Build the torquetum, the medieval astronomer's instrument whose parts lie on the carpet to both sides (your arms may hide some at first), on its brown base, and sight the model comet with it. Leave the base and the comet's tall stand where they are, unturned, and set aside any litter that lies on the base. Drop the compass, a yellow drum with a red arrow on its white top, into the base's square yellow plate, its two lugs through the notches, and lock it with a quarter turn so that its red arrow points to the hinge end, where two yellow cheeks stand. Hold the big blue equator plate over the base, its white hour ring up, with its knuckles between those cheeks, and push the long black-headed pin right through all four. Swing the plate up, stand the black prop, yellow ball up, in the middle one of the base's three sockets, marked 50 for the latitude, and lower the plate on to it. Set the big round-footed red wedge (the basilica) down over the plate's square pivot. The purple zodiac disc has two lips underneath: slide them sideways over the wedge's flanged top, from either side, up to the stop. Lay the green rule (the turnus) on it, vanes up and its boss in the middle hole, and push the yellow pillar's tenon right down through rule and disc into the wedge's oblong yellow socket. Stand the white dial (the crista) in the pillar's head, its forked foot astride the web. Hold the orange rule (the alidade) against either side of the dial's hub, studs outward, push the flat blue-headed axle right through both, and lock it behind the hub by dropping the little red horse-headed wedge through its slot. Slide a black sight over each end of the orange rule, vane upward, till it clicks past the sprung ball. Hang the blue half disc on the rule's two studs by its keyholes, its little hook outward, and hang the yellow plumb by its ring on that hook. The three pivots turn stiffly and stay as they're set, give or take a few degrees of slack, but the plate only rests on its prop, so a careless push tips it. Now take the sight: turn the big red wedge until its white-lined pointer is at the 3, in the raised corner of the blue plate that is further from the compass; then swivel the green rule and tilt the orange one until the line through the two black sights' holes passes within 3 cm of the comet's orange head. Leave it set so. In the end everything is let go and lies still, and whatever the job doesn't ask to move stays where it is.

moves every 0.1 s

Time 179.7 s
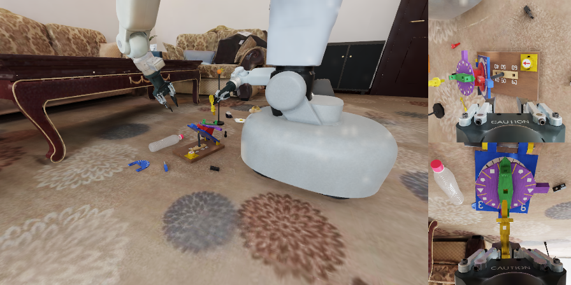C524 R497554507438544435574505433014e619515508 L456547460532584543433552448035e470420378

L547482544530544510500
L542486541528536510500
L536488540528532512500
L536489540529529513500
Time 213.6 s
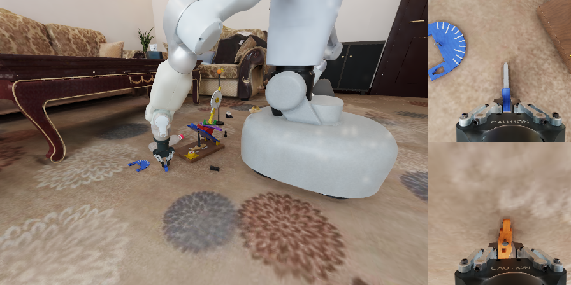C524 R584618569446570547434500425023e665483533 L440617436493597525593498536012e489480369

L498500499
hold
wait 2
R502490500498505500490
R504480500495510500490
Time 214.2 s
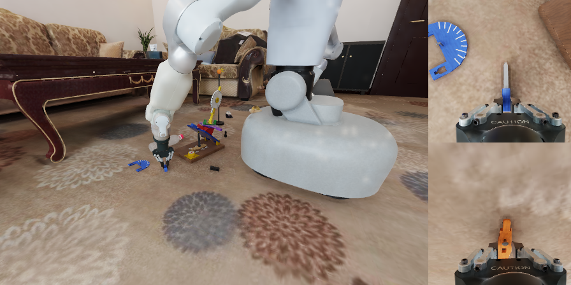C524 R586616569449571548430498429023e666481533 L440617436492597524593499536012e489480369

R506475495486520499490
R509475491479529499490
R499469482476531502490
R494468475474532504490
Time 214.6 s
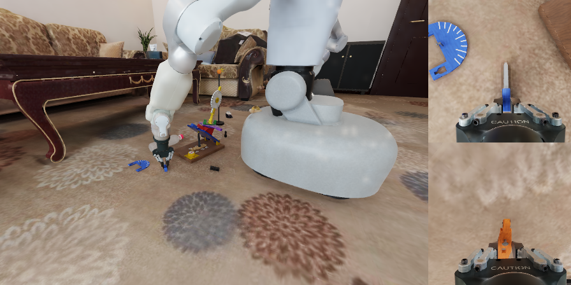C524 R591608566468584543409485462023e671473536 L440617436492597524593499536012e489480369

R485466470473532508490 Le495495502
R481465469473533510490e515490486 Le494494503
R475464470474533513490e517497476
R470464470476534515490
